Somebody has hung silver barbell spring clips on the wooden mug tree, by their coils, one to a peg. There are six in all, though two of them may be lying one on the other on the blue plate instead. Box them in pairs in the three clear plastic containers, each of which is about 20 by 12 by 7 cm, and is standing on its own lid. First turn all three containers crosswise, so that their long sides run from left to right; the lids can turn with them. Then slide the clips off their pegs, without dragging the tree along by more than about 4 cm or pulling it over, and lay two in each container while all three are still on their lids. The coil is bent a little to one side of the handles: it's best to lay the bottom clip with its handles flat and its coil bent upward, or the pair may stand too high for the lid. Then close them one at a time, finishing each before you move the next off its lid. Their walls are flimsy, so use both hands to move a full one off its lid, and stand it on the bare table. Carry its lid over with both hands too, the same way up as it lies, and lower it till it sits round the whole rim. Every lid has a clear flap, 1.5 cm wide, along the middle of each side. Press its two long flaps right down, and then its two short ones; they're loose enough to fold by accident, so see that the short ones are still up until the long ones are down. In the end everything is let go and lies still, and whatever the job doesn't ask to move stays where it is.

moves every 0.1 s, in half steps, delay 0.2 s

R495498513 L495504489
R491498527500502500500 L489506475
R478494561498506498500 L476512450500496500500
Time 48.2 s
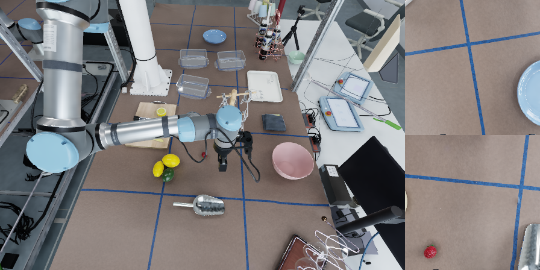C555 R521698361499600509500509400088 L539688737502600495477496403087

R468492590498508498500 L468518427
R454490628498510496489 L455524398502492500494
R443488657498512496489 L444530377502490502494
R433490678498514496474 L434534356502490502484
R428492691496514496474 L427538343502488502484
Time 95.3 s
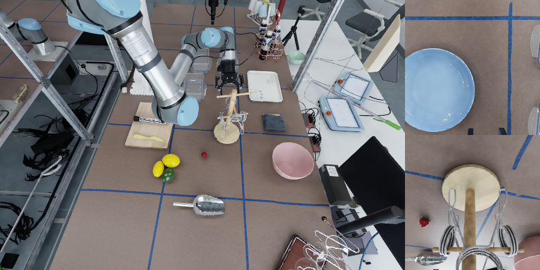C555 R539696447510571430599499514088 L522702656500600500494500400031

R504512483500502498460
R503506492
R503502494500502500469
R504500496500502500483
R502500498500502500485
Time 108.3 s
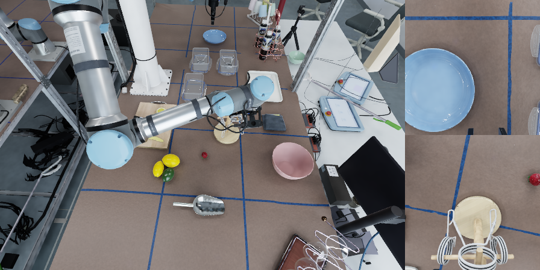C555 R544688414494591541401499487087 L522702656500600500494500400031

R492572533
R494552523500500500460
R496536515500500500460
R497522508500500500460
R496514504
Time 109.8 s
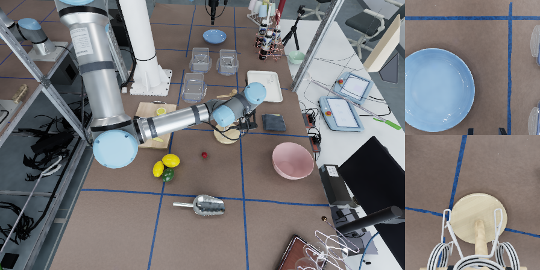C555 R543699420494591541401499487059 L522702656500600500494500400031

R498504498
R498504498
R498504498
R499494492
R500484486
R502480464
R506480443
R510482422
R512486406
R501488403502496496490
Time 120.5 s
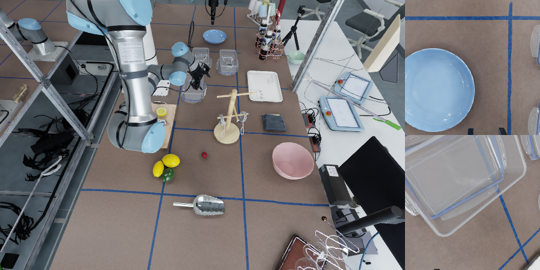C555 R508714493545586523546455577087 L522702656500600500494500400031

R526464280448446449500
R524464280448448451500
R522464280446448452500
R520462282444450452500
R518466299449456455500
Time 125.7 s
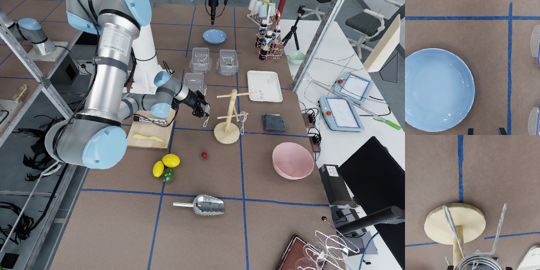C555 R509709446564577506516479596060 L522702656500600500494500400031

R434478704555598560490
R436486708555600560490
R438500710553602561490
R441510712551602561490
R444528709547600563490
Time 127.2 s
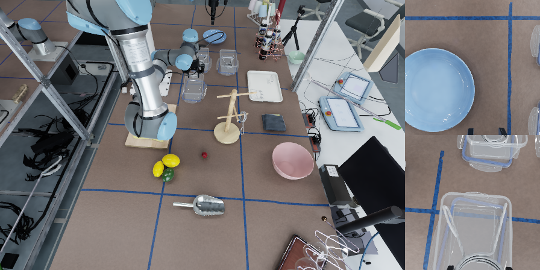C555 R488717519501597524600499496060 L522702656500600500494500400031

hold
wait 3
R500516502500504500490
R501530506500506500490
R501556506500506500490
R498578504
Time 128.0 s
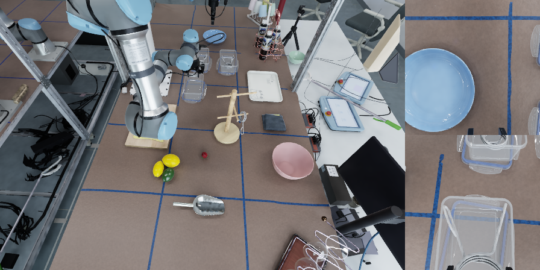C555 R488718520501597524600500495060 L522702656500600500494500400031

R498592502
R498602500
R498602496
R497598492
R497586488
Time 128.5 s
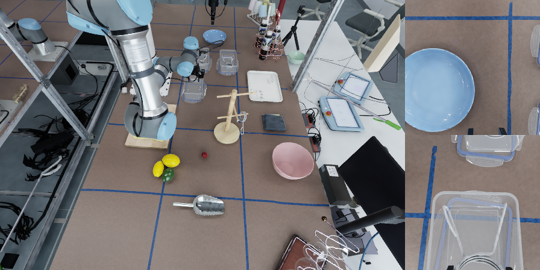C555 R488729520502597524600500493060 L522702656500600500494500400031

R496574484
R496552486500500500514
R497532490500500500509
R495520492498500500509
R495510494498500500509
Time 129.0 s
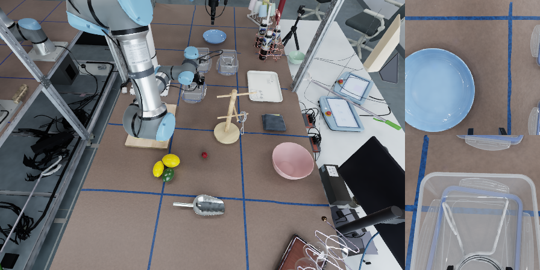C555 R488740519502597525600500493060 L522702656500600500494500400031

R496506496500500500505
R498504498
R498502498
hold
hold
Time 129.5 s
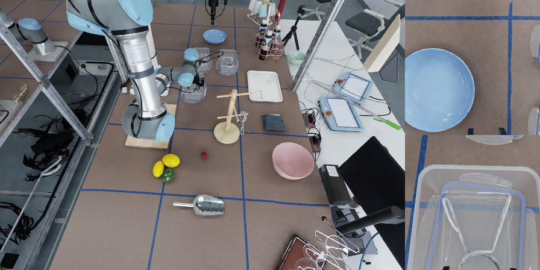C555 R488742518502597524600500493069 L522702656500600500494500400031

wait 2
R500484498
R499470494
R501438488
R502410480
R507400473498502500500
R511398469496504502500
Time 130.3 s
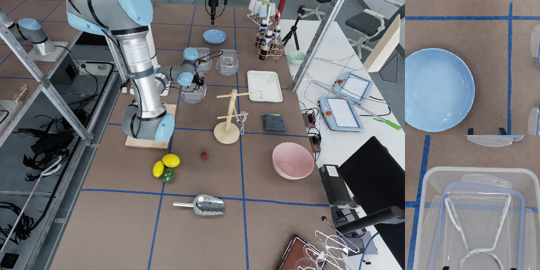C555 R488738517502597524600500493069 L522702656500600500494500400031

R524418461491512509500
R539436453487518513500
R567450432476532523500
R591456416469542530500
R617458393458556535507
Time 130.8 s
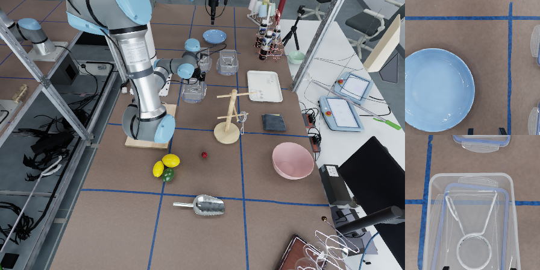C555 R491726511499598520599504487069 L522702656500600500494500400031

R635458375450566540507
R648456365444572538513
R654452358440576537513
R657450356437578533513
R659450356435578531512
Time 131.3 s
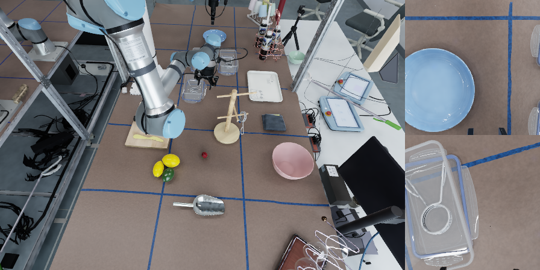C555 R510720494483599498588514455076 L522702656500600500494500400031

R661448354432578526507
R661448354430576522506
R661448354430572518500
R659446354429570514500
R659446354429566510500
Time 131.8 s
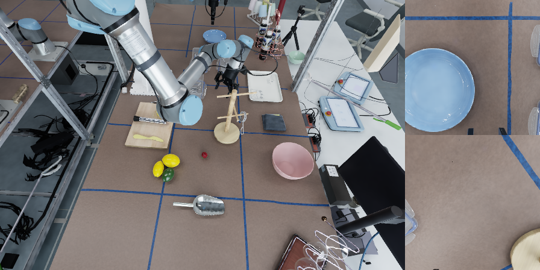C555 R534714472464590475562503421088 L522702656500600500494500400031

R657446354428562508500
R642450366436554505500
R629452377442546502500
R600460403454536501500
R578468425466526500500
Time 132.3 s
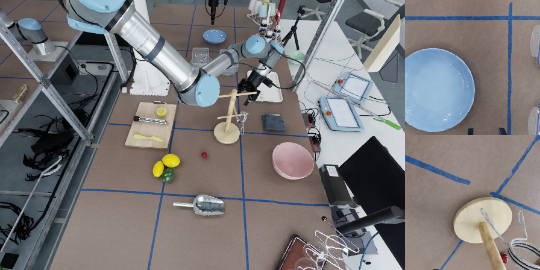C555 R557708451449576459534474410088 L522702656500600500494500400031

R551478452478516500500
R531484470488510499500
R518490484494506499500
R511492493
R508494497
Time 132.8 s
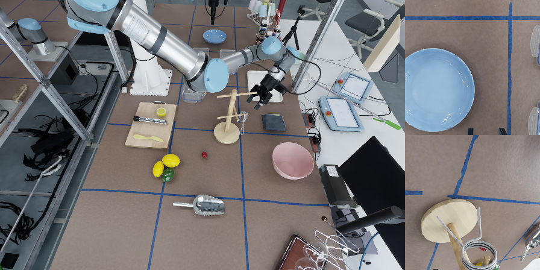C555 R566705442445570454525461411088 L522702656500600500494500400031

R506494499
R504496500
R502496500
hold
hold
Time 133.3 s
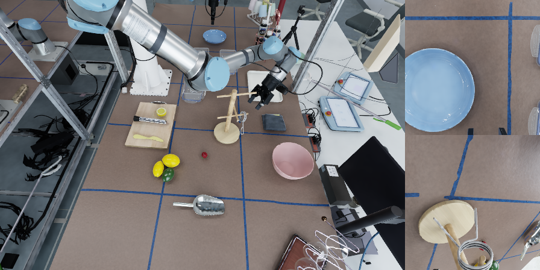C555 R567704441444569454524460411088 L522702656500600500494500400031

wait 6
R487512491
R476522486498498500500
R459538474
R444554468
R440560462
R439564458
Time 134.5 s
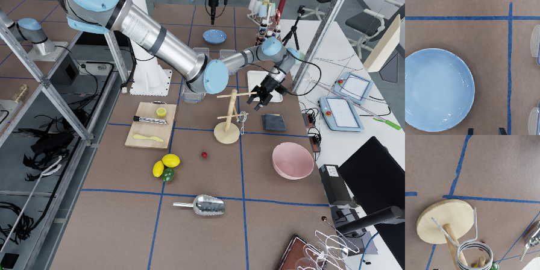C555 R564706439445569454524460412088 L522702656500600500494500400031

R446560462
R454554467
R467540477498500500460
R478526486498500500460
R487516493500500500460
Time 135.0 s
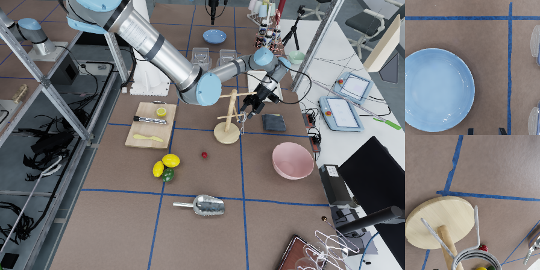C555 R556715433445569453524460412088 L522702656500600500494500400031

R494508499
R496504500500500500469
R498504502500500500484
R498502502500500500489
R498502500500500500489
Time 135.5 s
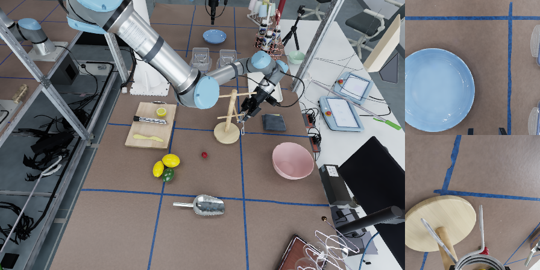C555 R555716433445569453524460412055 L522702656500600500494500400031

R504492502500500500489
R512482503
R533478504
R555476508
R580478513
R594482518
R583486525504496498490
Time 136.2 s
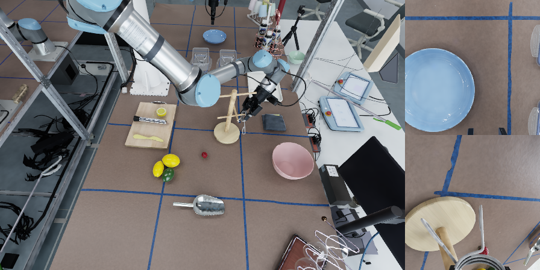C555 R558715433445569453524459412055 L522702656500600500494500400031

R570488533508492495490
R545488558517484492490
R523488582527476487490
R489482616542464481490
R458478645554452476490
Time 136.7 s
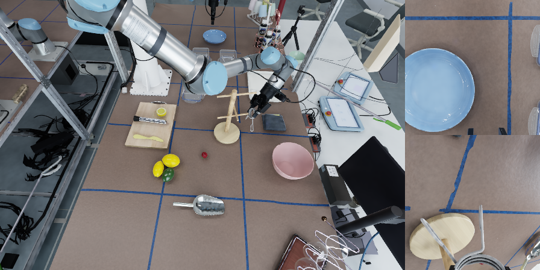C555 R568713439448572454527463411055 L522702656500600500494500400031

R416474656561444471490
R387470661565440469490
R360468656565440467490
R341468650565442467490
R329472643561444467490
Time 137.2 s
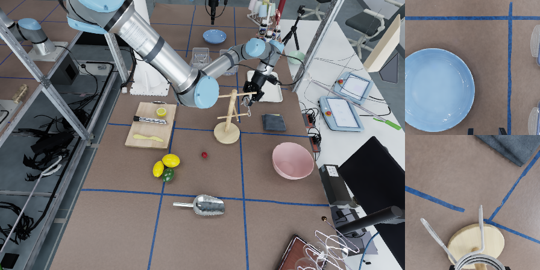C555 R559711461470590467547483413055 L522702656500600500494500400031

R320476636559446467490
R315484633557448468490
R313488629555450468490
R313496627553452468490
R312502625553454468490
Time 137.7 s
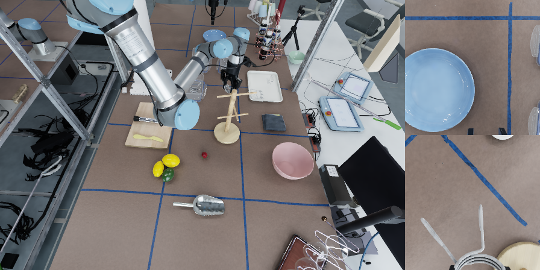C555 R533709482493599491569499428055 L522702656500600500494500400031

R314510625551458466490
R316514625551460466490
R334518617545464469490
R351518607541470471490
R383516585532476478490
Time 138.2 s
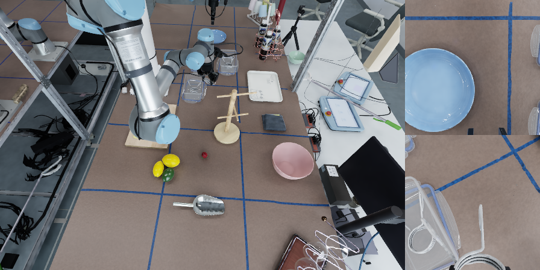C555 R505711501509598518584502446055 L522702656500600500494500400031

R411512566524482483490
R442508545517488488490
R467504526509494493490
R483502514506496495490
R495500507
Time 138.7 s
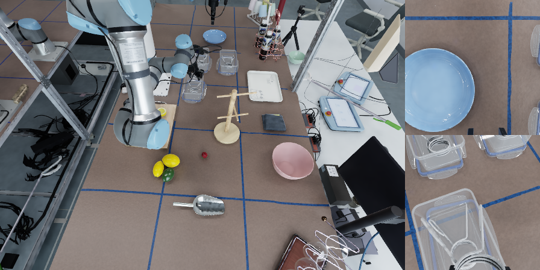C555 R491713511515594532589501455055 L522702656500600500494500400031

R498498504
R502498504
hold
hold
hold
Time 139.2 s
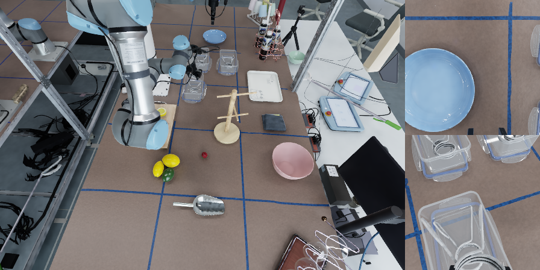C555 R489713512516593534590500456055 L522702656500600500494500400031

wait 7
R496514498
R494526499500496500490
R494548499
R494568499500494500490
R494582501
R496590500
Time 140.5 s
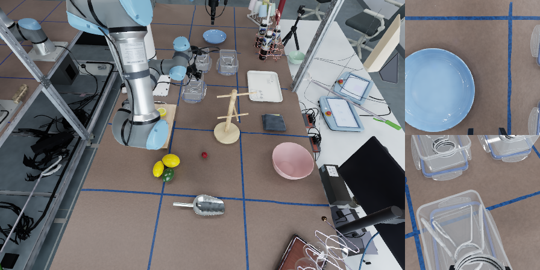C555 R489716512516593534590500457055 L522702656500600500494500400031

R496592500
R498594500
R496588496
R493582493
R493568491
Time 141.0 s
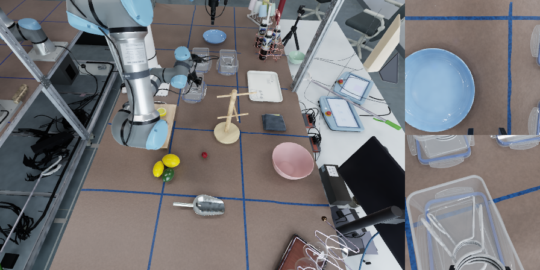C555 R489731512516593534591500458055 L522702656500600500494500400031

R493558489
R493542491500500500514
R495528492500500500513
R496516496500500500513
R496510498500500500513
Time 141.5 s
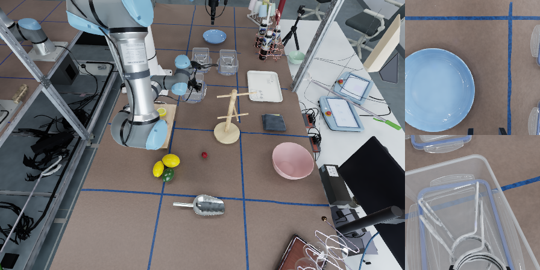C555 R488739511516593534591500458055 L522702656500600500494500400031

R496504498500498500508
hold
hold
hold
hold
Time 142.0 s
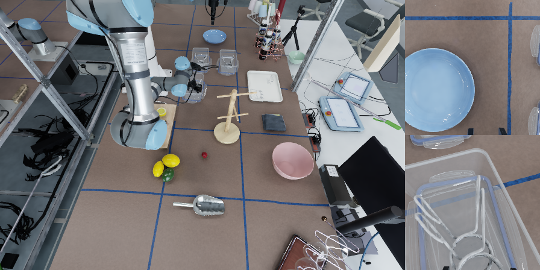C555 R488740510516593534591500459068 L522702656500600500494500400031

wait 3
R500486498 L495502487
R497476494 L491504473
R495450487 L481510438
R492428479 L474514408498500500500
R493416473500504500500 L462522369
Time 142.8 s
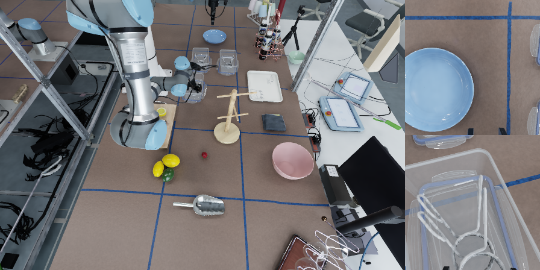C555 R487739510515593534591500459068 L521703654500600500494500400031

R491412471 L452526338
R493424475498510502500 L446530317496500500494
R496438478498514504500 L442532301496500500494
R498456482497524508495 L439532295496500500491
R500470484495534513495 L437532292496498500491
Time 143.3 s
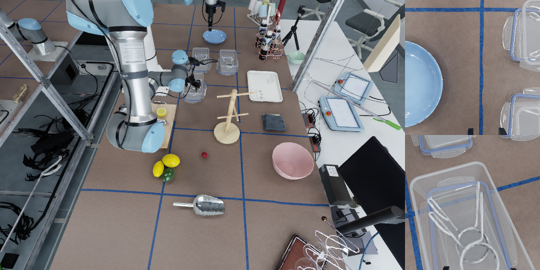C555 R486727506515593534590500457068 L515706632500600499494499400031

R502478482492550519480 L437534292498498500494
R504484481490562523480 L437534292498498500495
R506484479489578527466 L437534290
R508486477487588530467 L437534290
R507486475487596532468 L435534290498500500500
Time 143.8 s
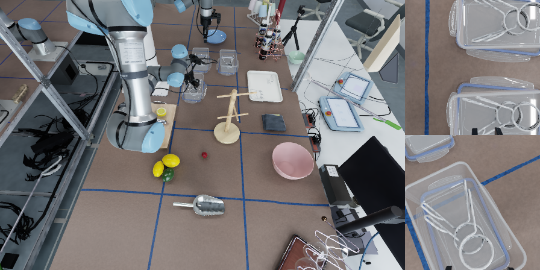C555 R485724504514595527578506438052 L506711601500600497495497400020

R507486473485602532471 L435534290
R505488475485602530483 L437534292496500500500
R506488477485600530489 L437534294
R504490479485590526500 L443530311
R504492483486582524500 L447528327
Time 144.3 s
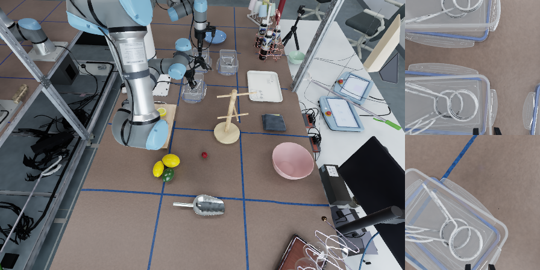C555 R486722500508599514536510407020 L497717569500600496495496400020

R505494487490564517500 L457522364
R503498492491550513500 L466518395498498500500
R503498494495534509500 L478512432
R504500496496520504500 L487506459
R504500498498512502500 L493504477
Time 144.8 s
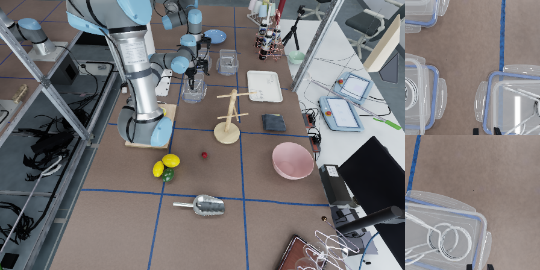C555 R486721498501600506501506400020 L491720548500600495495495400020

R504500498498506502500 L497502488
L497500494
L498500496
hold
hold
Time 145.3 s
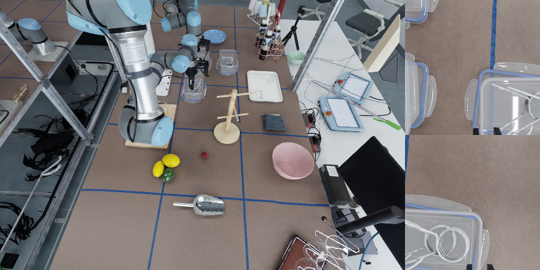C555 R486721498500600505496505400020 L490721545500600495496495400020

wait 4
R498512502 L500512500
R498526502 L500526500
R498548502 L500548500
R498566502 L500568502
R498574500 L500576502
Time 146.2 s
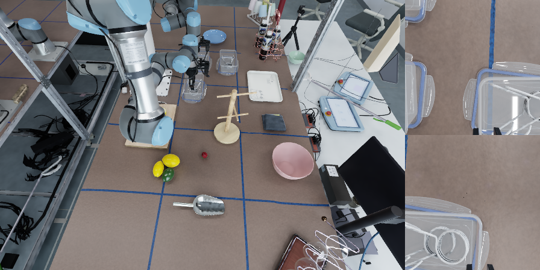C555 R487723498500600505495505400020 L490722544500600494496494400020

R498576500 L500578502
R498566500 L500566502
R498556500 L500556502
R496538498500500500481 L500538502500500500480
R496524498500500500481 L500524504500500500480
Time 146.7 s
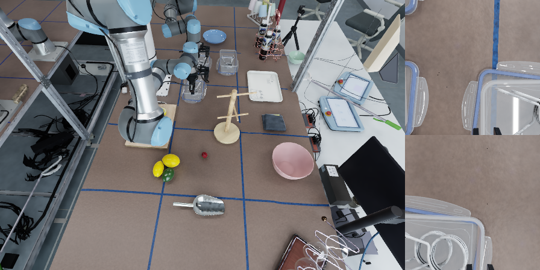C555 R487733498500600505495505400020 L490733544500600494496494400020

R496514498500500500481 L500514504500500500480
R498506500 L500508504
R498504500500500500493 L500504502502500500495
L500504502
L500504502
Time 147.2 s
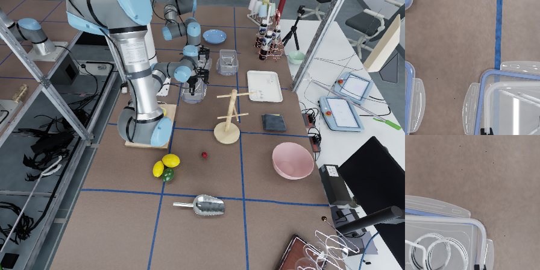C555 R487736498500600505495505400003 L490735544500600494496494400003

L500504502
L500504502
L500504502
L500504502
L500504502
L500504504
L500504504
L500504504
L498504504
L500504504
R500488500 L502488504
R502472500 L502474504
R516460502 L519462504
R530450503 L532452502
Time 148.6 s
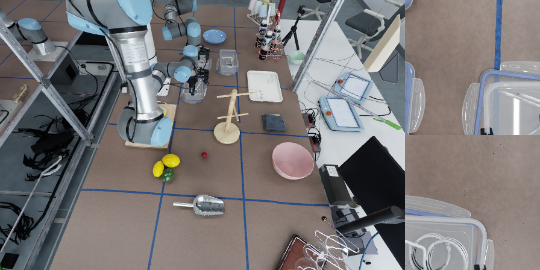C555 R487736498500600505495505400003 L490735545500600495496495400003

R567458505 L571458504
R599466507 L601468507
R628478510 L632478508
R648486512 L652488510498502500497
R662492510 L666492510
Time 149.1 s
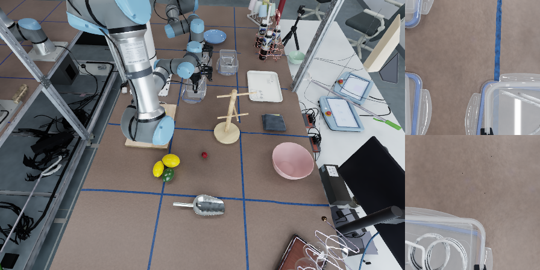C555 R494730498500600505495505400003 L497730545500600495496495400003

R668494512500502500497 L672494509
R668496512 L674496511
R668496512 L672498509
R644504510 L648506508
R622512509 L626514508
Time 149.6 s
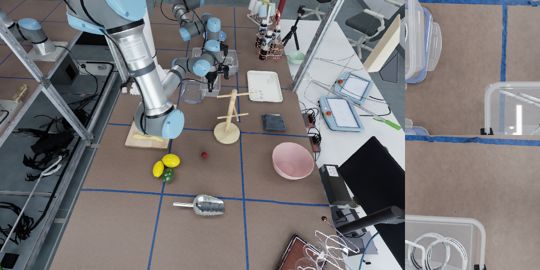C555 R520730500500600505495505400003 L523729547500600495495495400003

R587526507 L589528506
R557538506 L559540504
R535540504 L536542502
R518540502 L520540502
R510528503502500500520 L512528501500502500520
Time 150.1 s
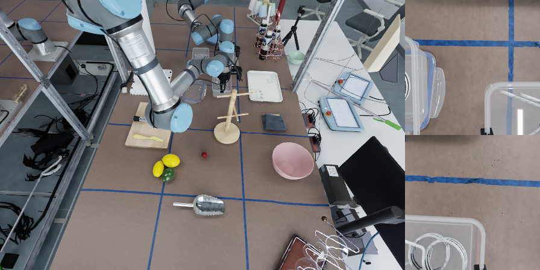C555 R534734500500600505494505400003 L538733548500600494495494400003

R504518502502500500520 L506518501500502500520
R502510502500500500520 L504510502500502500520
R500504502500500500520 L502506500500500500520
R498502502500500500510 L500502500500500500507
hold
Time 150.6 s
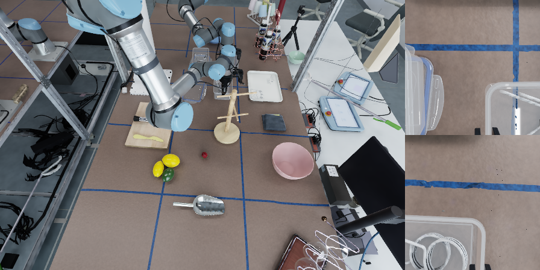C555 R536737500500600505494505400023 L539737548500600494494494400023

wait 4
R500484500 L500484500
R500468500 L500468500
R496454498 L496450500500502500500
R494444497500496500500 L494438501500504500500
R479452494500490500500 L480448502500516500500
R465462492500482498500 L464464504500526500500
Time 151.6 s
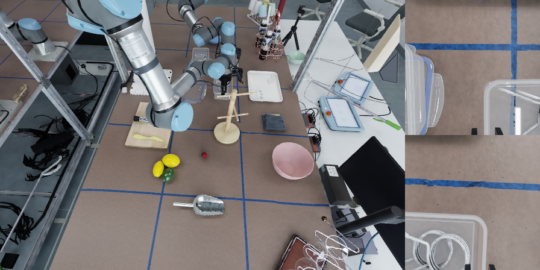C555 R535734501500600505494505400023 L539733548500600495494495400023

R436480487500466498519 L436484505500548498524
R410494484500452496519 L410500508502566498524
R379506481500432496540 L388508508502590496540
R361512479500416496540 L374512510501606494540
R351514478497400494540 L372514510499618494540
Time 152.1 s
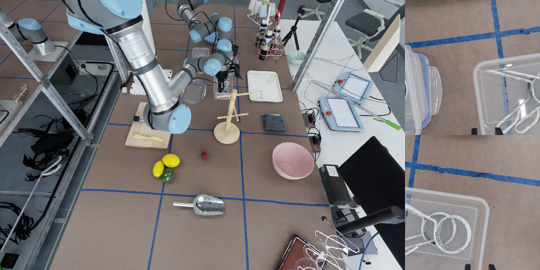C555 R528729500500600506507505400029 L532729548499600494476494403030

R347514477497390494540 L372514510499626494540
R351514476497384494534 L380514511499630494527
R355514478499382494525 L386514510499632494524
R365514479499382494516 L392512510499632494511
R375512481499384494507 L398512509499632494500
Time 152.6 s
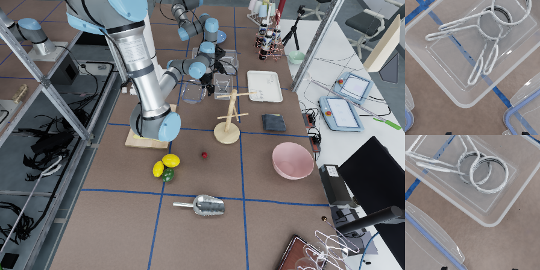C555 R504731497500600505561504421080 L512731549499600495420496440086

R392510484499394494500 L410510508499622494500
R406508484499404494500 L420510507499612494500
R426506488500422496500 L440508507500588496500
R445506490500440496500 L454506505500568496500
R463504492500460498500 L470504505500544498500
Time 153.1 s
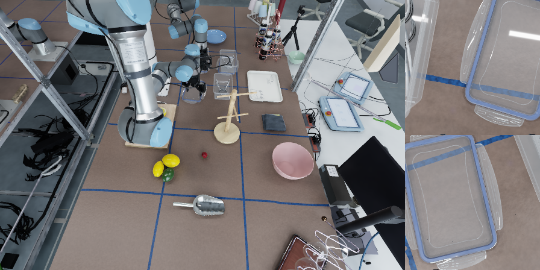C555 R488733495501600505592501461088 L499733549499600495400499494087

R479502494500476498500 L482502504500526498500
R489502495500486498500 L490502503500514500500
R494502497500494500500 L496500502500508500500
hold
hold
